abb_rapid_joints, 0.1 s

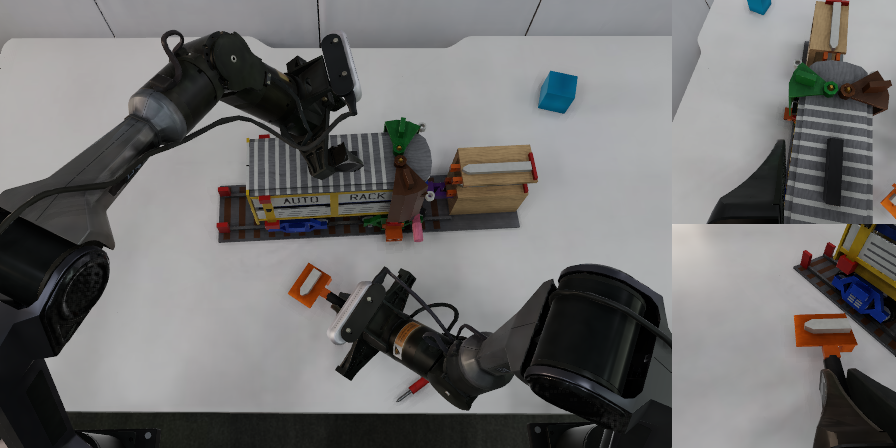R joints 62 115 -24 16 -50 -14, 205 -5 66, 52 60 -62, 81 -57 13, 13. L joints -27 116 -96 -36 54 69, 397 -8 227, 14 -60 -79, -98 -20 -1, 89. Camera 11 5 845, 38 0 -92, -2 -100 -1
T_ROB_R: MoveAbsJ [61.9,115.2,-23.5,16.4,-49.7,-14.4], vmax, fine, tool0;
T_ROB_R: g_MoveTo 13.2;
T_ROB_L: MoveAbsJ [-26.7,116.1,-96.3,-35.7,54.2,68.6], vmax, fine, tool0;
T_ROB_L: g_MoveTo 89.0;

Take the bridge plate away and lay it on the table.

T_ROB_R: MoveAbsJ [59.0,124.2,-33.1,1.2,-48.8,-15.9], vmax, fine, tool0;
T_ROB_R: g_MoveTo 0.0;
T_ROB_L: MoveAbsJ [-29.5,124.1,-105.2,-38.8,58.6,74.6], vmax, fine, tool0;
T_ROB_L: g_MoveTo 89.5;
